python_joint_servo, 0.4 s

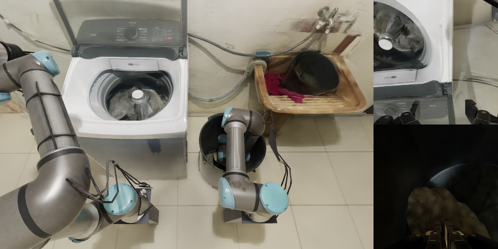R joints 81 10 88 -179 -108 -38, 427 -314 107, -20 -27 -94, -52 84 -14, 9. L joints 121 -97 95 -126 -115 28, 480 610 1142, 70 -7 -71, 11 99 0, 69. Camera -125 49 1681, 49 -1 -87, 0 -100 1
right.servo_j([1.412, 0.174, 1.536, -3.121, -1.878, -0.660])
right.gripper.move(0.009)
left.servo_j([2.108, -1.690, 1.652, -2.204, -2.006, 0.494])
left.gripper.move(0.069)

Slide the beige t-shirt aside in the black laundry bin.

right.servo_j([1.412, 0.185, 1.515, -3.112, -1.891, -0.694])
right.gripper.move(0.000)
left.gripper.move(0.070)
